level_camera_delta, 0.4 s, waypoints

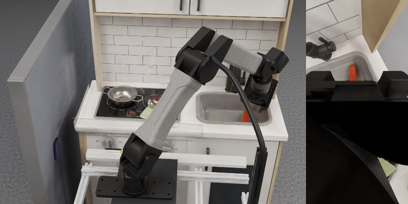R 335 845 1204, 15 78 61, 91 13 -40, 41. Camera 914, 0 56 83, 100 0 0

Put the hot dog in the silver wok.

R484547511502500497501
